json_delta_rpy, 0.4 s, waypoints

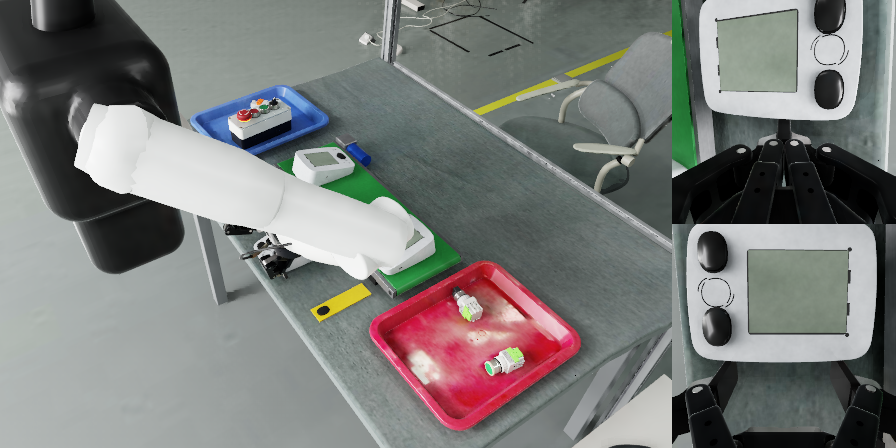R 274 -74 21, 25 26 -93, 97 -1 26, 78. L 260 44 27, 55 -27 -79, -82 0 -57, 0. Camera -60 -775 870, 37 62 -69, 86 -52 0

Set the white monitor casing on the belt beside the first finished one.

{"right": {"position": {"x": -0.5, "y": 8.4, "z": 11.5}, "rotation": {"roll": 0.6, "pitch": -0.1, "yaw": 0.9}, "grip": 0.88}, "left": {"position": {"x": -0.4, "y": -8.7, "z": 12.5}, "rotation": {"roll": -0.8, "pitch": 0.1, "yaw": -0.4}}}
